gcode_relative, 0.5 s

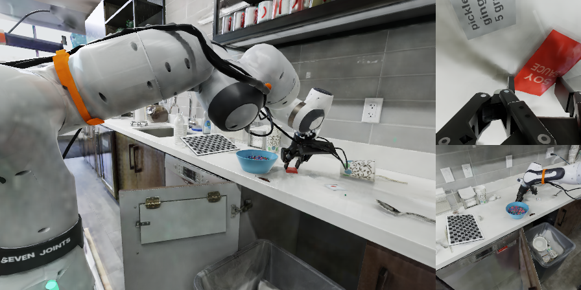R 837 40 13, 20 36 -91, -87 50 0, 50. Camera 14 -430 290, 63 74 -21, 77 -64 3

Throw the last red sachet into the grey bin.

G91 G1 X-2.4 Y-1.6 Z2.3 A-6.2 B3.6 C-11.7 S49.8
